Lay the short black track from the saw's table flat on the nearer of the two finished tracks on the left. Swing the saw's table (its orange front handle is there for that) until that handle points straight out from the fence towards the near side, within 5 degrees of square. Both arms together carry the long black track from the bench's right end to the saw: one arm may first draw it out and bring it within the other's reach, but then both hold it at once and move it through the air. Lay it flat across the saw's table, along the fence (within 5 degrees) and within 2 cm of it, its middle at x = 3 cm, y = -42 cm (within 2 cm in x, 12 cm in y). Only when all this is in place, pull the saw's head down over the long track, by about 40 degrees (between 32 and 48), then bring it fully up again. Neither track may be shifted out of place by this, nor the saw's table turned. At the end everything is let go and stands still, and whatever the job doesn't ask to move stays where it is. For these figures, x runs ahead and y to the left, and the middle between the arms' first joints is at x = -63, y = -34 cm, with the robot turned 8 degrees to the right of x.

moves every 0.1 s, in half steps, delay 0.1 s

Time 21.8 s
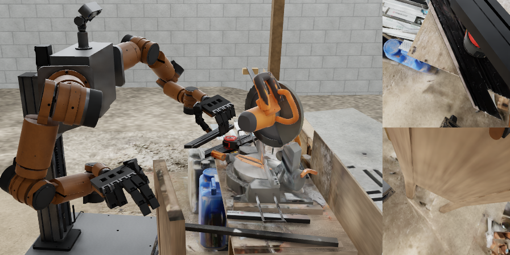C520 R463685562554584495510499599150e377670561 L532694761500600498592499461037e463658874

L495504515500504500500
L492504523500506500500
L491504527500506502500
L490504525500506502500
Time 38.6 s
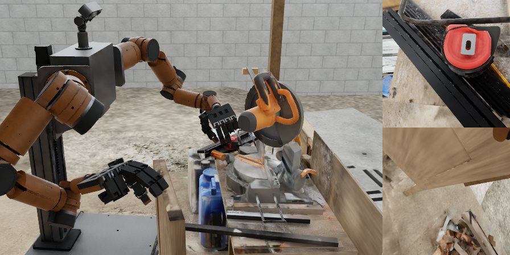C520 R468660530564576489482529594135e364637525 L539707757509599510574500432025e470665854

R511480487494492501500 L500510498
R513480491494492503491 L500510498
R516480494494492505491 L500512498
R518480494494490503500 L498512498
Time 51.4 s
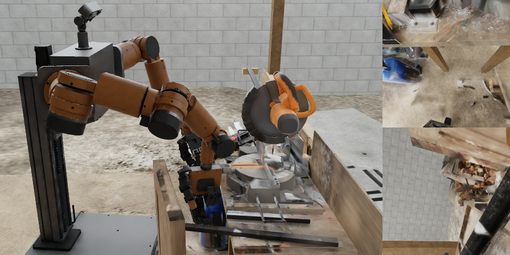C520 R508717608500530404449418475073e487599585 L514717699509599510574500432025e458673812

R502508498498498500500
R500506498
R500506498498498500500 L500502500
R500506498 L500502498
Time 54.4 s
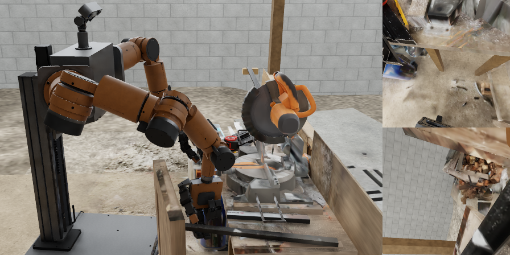C520 R509724596503527404451417475073e488605580 L515707704510599499579491439038e451676818

R501502474 L502478502480488502500
R502504484498500500484 L500480504482488502509
R501508492498500500484 L502476504482486502509
R500508496 L502478502482488502500
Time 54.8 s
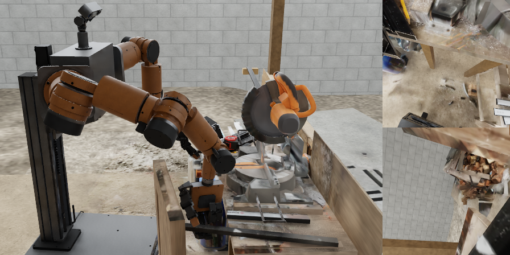C520 R509725592503526403451416476057e488605578 L516702705512598486584483449051e439678814

R500508498500500500483 L504478504484488502508
R500510498500500500483 L507476505486486501509
R500510500 L506478503486486501500e473498493
R500506500500500500487 L507480505490486501508e480498500
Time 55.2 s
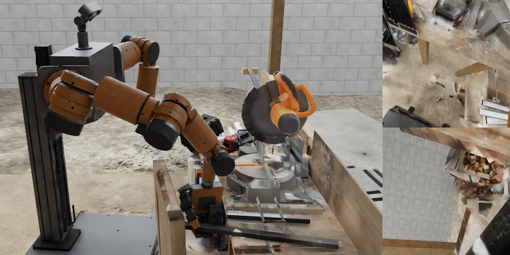C520 R509727592503526403451416476040e488606578 L518697706514596476589477460061e429677808

R500504500500500500487 L505478506492488503508
R500504500 L509476505492486503500
R500502500500500500490 L511478507496486502500
R500502500500500500490 L509478509498486504500e488498501
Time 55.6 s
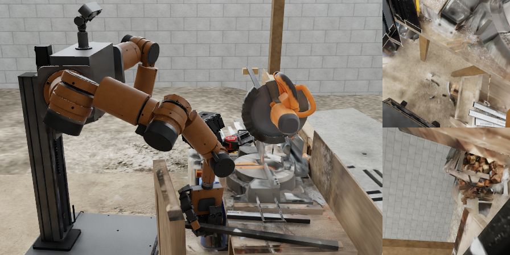C520 R509728592503526403451416476021e488607578 L520692708516595472593476471070e424676806

L511478509498486504500e490498501
L504486502498494502500
L507486505502492504500
L511480511505486506500
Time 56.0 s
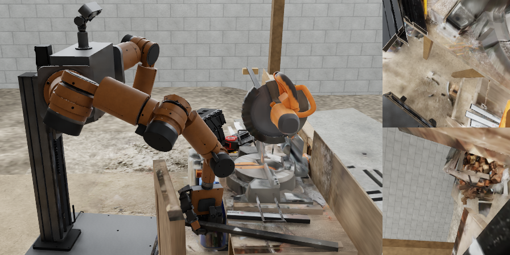C520 R509728592503526403451416476016e487607578 L522688709515595473596479479070e421675805

L513478509504486504500
L509486505502490504500
L509484507504490504500
L513480511509488505500e514500499
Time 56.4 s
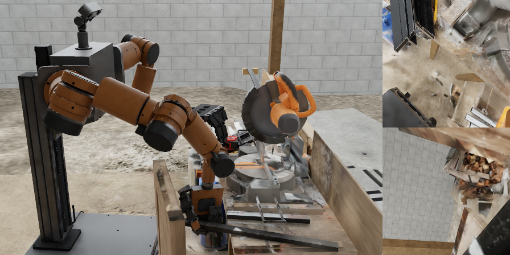C520 R509728592503526403451416476016e487607578 L524684711514596478598483488069e420674802

L515478511509486507500e520500496
L511480505507490505500
R502496498500502500500 L511480505507490505500
R501492494500506500500 L513480511509486505500
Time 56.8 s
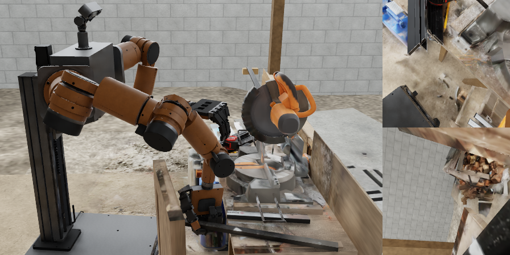C520 R509728592503526403451416476016e488607578 L527681714511598486599489497069e424674801

R501490494500508500500 L513476509509488505500
R502492496500506500500 L513482507507490505500e556506512
R503494492500510500500 L513480507507490505500e559504510
R505492485500516500500 L517478512511488505500
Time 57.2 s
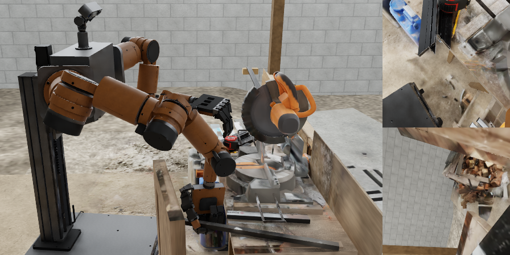C520 R510726591497526403449416479016e488606577 L530677716507600493600494506069e431674799

R504492483500516500500 L515474507509486505500
R503494488500512500500 L511480505507488505500e541490486
R503486490 L504490502e550502515
R505478491 L504494500
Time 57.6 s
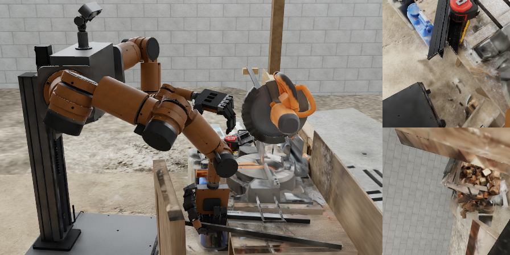C520 R510724588488526404448416484016e488605574 L532673718503600499599498515069e439672796

R505478491
R503480492 Le534504523
R503482492 Le545504530
R503484494
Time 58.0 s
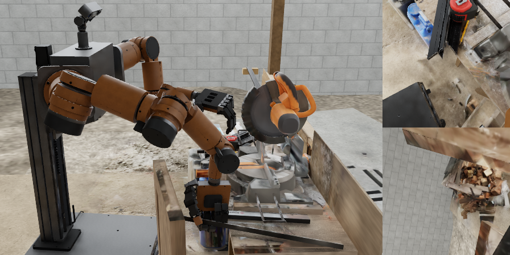C520 R511720586487526404448416484016e487602573 L532673718503600499599497515069e445672799

R502490496
R504492496 Le547500529
R505490493 Le558498536
R505490493 L502498504
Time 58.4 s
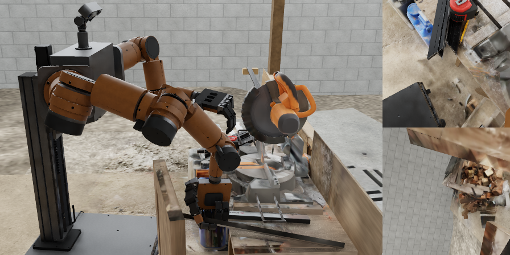C520 R512717585487526404448416484016e487600571 L532673718503600499599497515069e449672802

R504490496
R504492496 Le543494524
R504492496 Le549492527
R504492496
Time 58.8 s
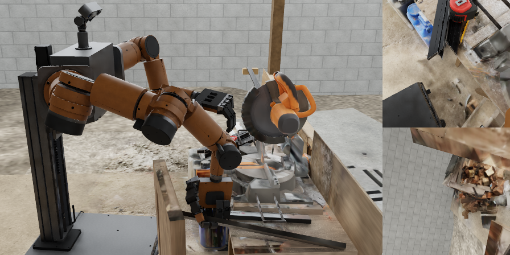C520 R513716584487526404448416484016e487599571 L532673718503600499599497515069e454671804

R504494496
R504496498
R502496498 Le534492519
R502494498 Le536492518
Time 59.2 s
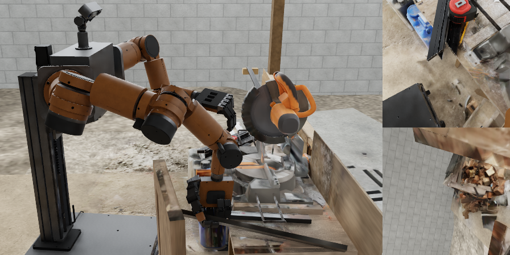C520 R513714583487526404448416484016e487598570 L532673718503600499599497515069e456671805

R502494498
R502496498
R502496496
R502496496
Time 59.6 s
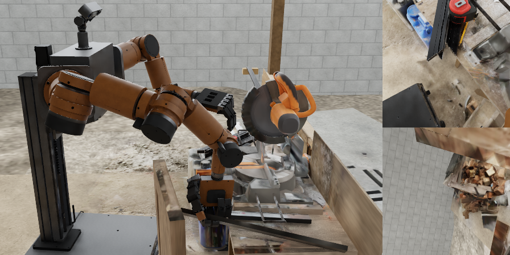C520 R514713583487526404448416484016e487597570 L533673718503600500599497514069e460670807

R502496498 Le525492512
R502496498 Le525492512
R502496498
R502496498
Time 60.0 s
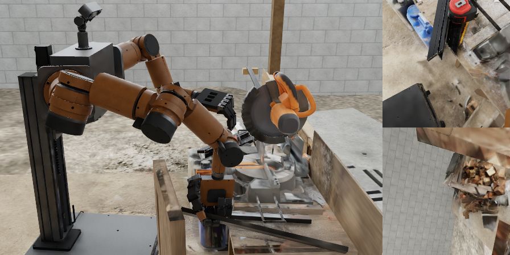C520 R514712582487526404448416484016e487597569 L533673718503600500599497514069e462669808

R502496498
R502496498
hold
Le515494507
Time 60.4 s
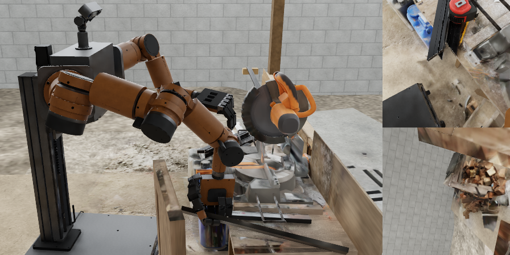C520 R514712582487526404448416484016e487596569 L533673718503600500599497515069e463669809

Le515494507
hold
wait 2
R496508500
R492516503500498500500
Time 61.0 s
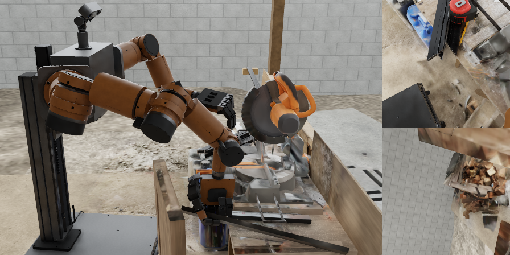C520 R514712582487526404447416484016e487596569 L533673718503600500599497515069e464669809

R492518503500496500500
R494512501
R494510501
R494512503500498500500
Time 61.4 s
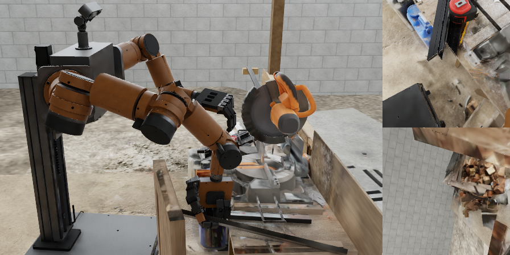C520 R513715582489526404448416483016e487598569 L533673718503600500599497515069e465668809

R494512503
R494512501500498500500
R496510500
R496508500
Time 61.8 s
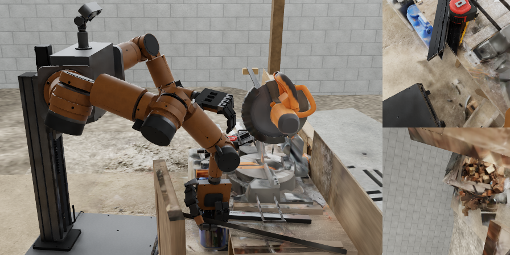C520 R512717583490526404448417483016e487599570 L533673718503600500599497515069e465668809

R498508502
R498508502500498500500
R498506500
R498506500
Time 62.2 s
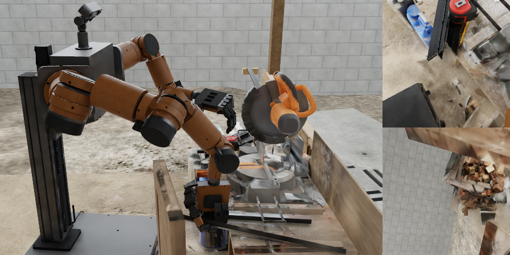C520 R512719583491526404448417482016e487600570 L533673718503600500599497515069e465668809

R498506500
R498504500
R498504500
R500506502
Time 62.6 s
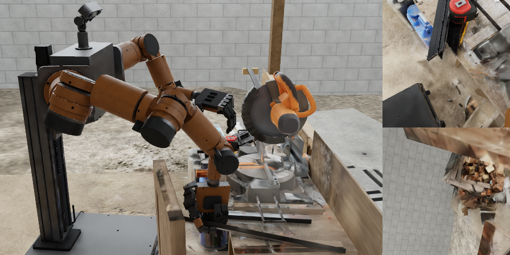C520 R511720583491526404448417482016e487601570 L533673718503600500599497515069e465668809

R500506502
R498504500
R498504500
R498504500
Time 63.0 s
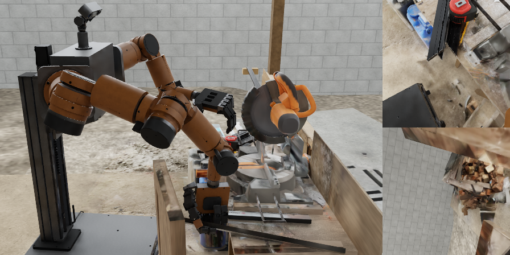C520 R511721583491526404448417482016e487602570 L533673718503600500599497515069e465668809

R498504500500498500500
R498506502
R498506502
hold
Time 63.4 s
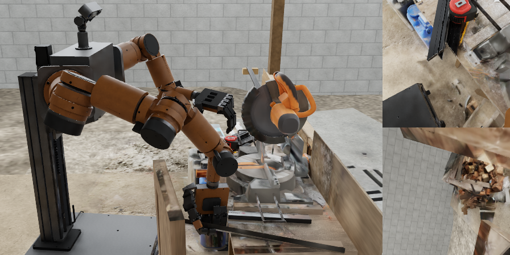C520 R511722583492526404448417482016e487602570 L533673718503600500599497515069e465668809

hold
hold
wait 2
R500500500500500500506
R500500500500500500506
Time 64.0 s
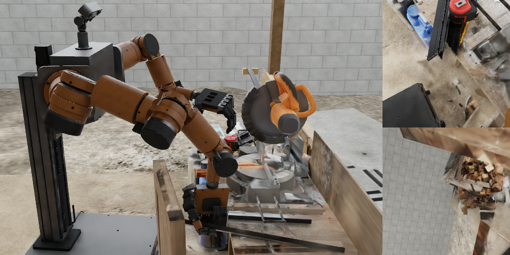C520 R511722583492526404448417482021e487603571 L533673718503600500599497515069e465668809

hold
hold
hold
R500500500500500500511
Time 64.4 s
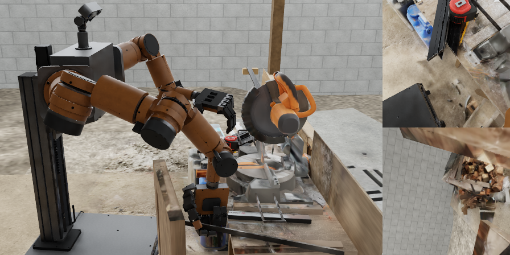C520 R511722583492526404448417482022e487603571 L533673718503600500599497515069e465668809

R500500500500500500511
hold
hold
hold
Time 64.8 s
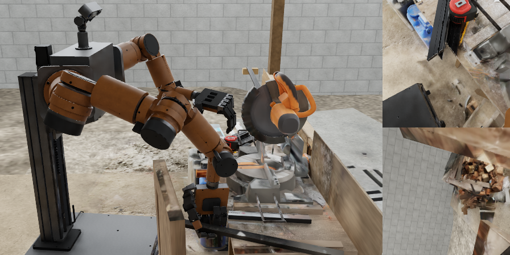C520 R511722583492526404448417482032e487603571 L533673718503600500599497515069e465668809

hold
R500500500500500500511
R500500500500500500511
hold
hold
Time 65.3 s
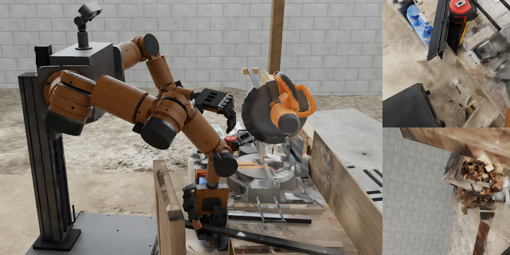C520 R511722583492526404448417482044e487603571 L533673718503600500599497515069e465668809

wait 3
R500500500500500500514
R500500500500500500514
hold
hold
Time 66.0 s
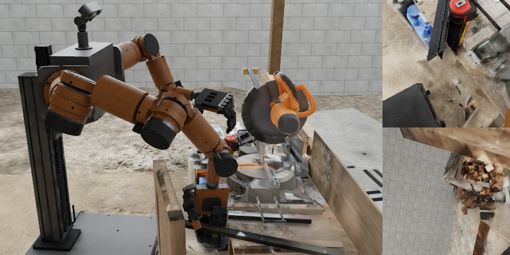C520 R511722583492526404448417482057e487603571 L533673718503600500599497515069e465668809

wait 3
R500500500500500500514
R500500500500500500514
hold
hold
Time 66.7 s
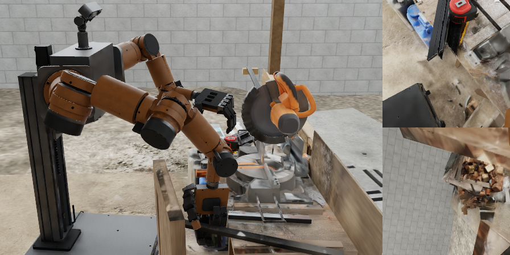C520 R511722583492526404448417482071e487603571 L533673718503600500599497515069e465668809

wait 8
R498502504
R499502510
R499502512
R497502510
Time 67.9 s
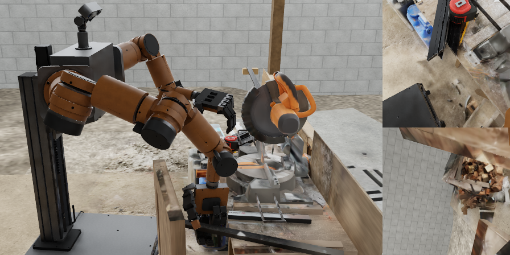C520 R511723585492526404448417482071e487603572 L533673718503600500599497515069e465668809

R497500508
R499500508
R499502506
R499502506
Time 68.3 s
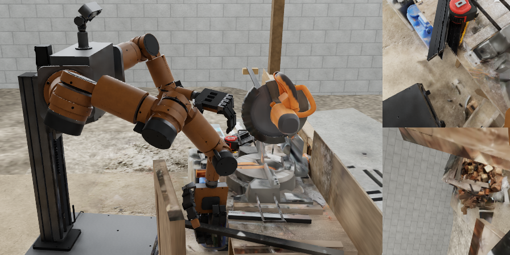C520 R510723587492526404448417482071e487603573 L533673718503600500599497515069e465668809

R499500506
R498500504
R498500504
R498500504
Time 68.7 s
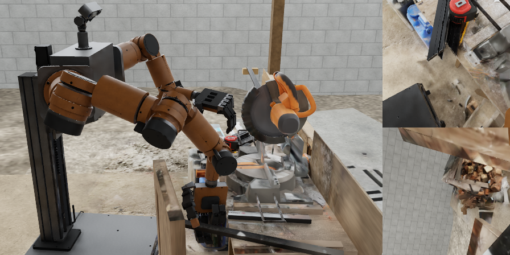C520 R510723588492526404448417482071e488603574 L533673718503600500599497515069e465668809

R500500504
R500502504
R498502504
R499500506
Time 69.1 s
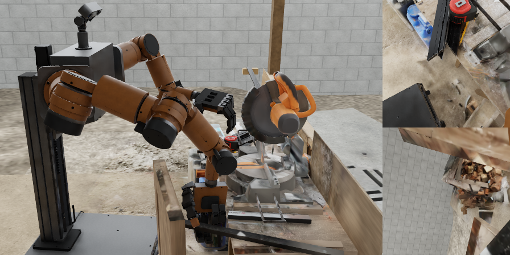C520 R510723589492526404448417482071e488604574 L533673718503600500599497515069e465668809

R498500504
R498500504
R500500504
R500500504
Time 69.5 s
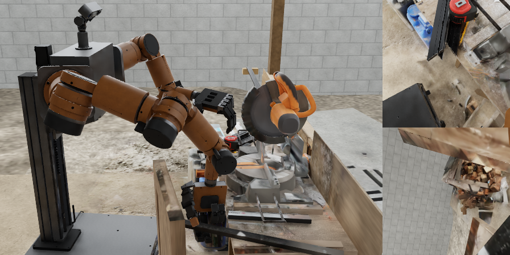C520 R509723590492526404448417482071e488604575 L533673718503600500599497515069e465668809

R498500504
hold
hold
hold
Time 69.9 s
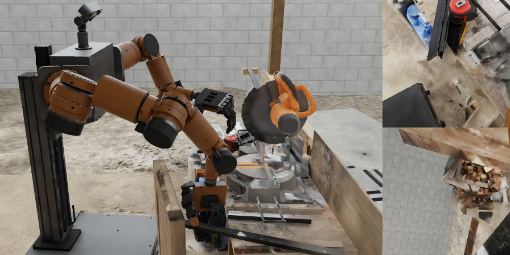C520 R509723590492526404448417482071e488604576 L533673718503600500599497515069e465668809

hold
R503500512
R504500524500504500500
R504500520
R503506508500502500484
R500512502500502500484
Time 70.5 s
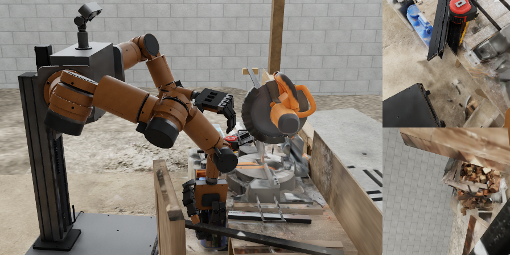C520 R510724594490526404448417483063e488605578 L533673718503600500599497515069e465668809

R498514502500500500483
R498514500500500500483
R500508500500500502490
R500504500500500502490
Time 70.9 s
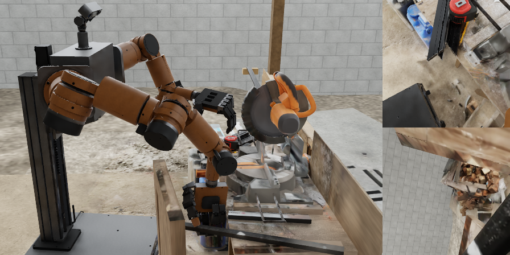C520 R510726594490526404448416483033e488607579 L533673718503600500599497515069e465668809

R500502500500500500489
R500502500500500500491
R500502500500500500494
hold
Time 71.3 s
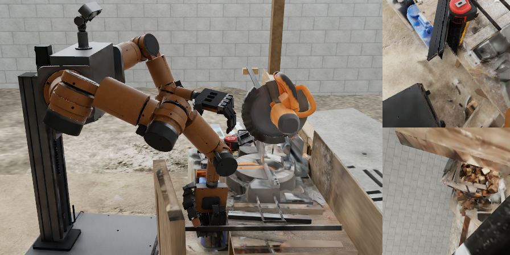C520 R510727594490526404448416483014e487608580 L533673718503600500599497515069e465668809

hold
hold
R500490500
R500482500
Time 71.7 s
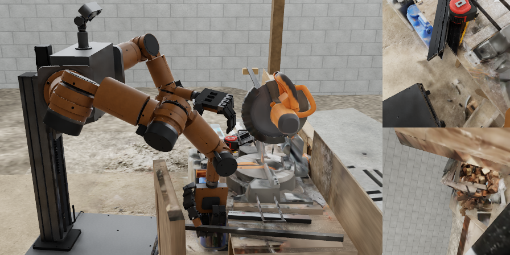C520 R510726594490526404448416483012e488608579 L533673718503600500599497515069e465668809

R502478498
R502474496
R502482498
R503490488
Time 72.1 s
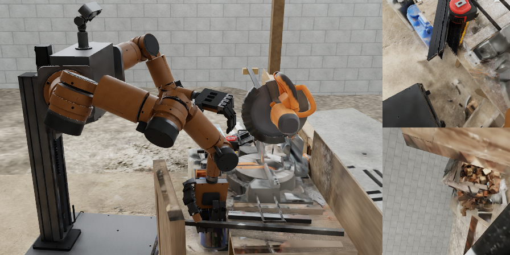C520 R510722594490526404448416483012e488604578 L533673718503600500599497515069e465668809

R504492478
R506492477
R503494486
R503490486
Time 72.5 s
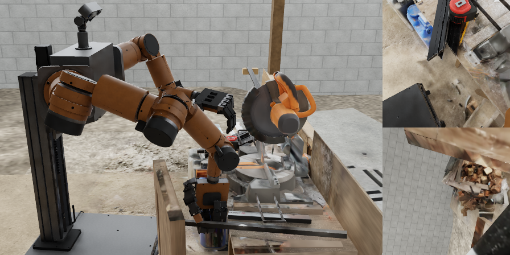C520 R511720590490526404448416483012e488602575 L533673718503600500599497515069e465668809

R506486481
R508484479
R507488485
R507486491
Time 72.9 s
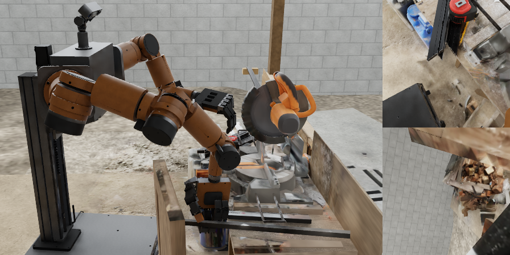C520 R512717586490526404448416483012e487600572 L533673718503600500599497515069e465668809

R507480491
R509476489
R511476489
R507486493
